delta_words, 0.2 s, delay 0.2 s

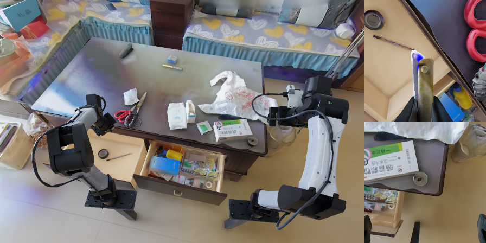R 393 588 418, 4 88 47, 100 -2 -5, 98. L -344 835 522, 2 95 31, 73 -22 64, 15. Camera 1217, 2 82 57, 100 -3 0

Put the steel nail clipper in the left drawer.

R right 0 L left 87 up 12 near 74 tipaway 13 ccw 3 tipright 7 close 15
